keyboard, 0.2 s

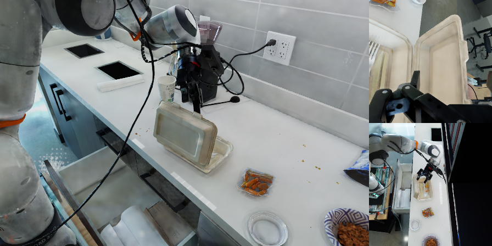R 22 389 615, 4 50 -86, -41 -78 -47, 89. Camera 576, 0 58 81, 100 0 0

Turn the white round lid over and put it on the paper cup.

> a1 f4 s1 i8 e3 l3 x1
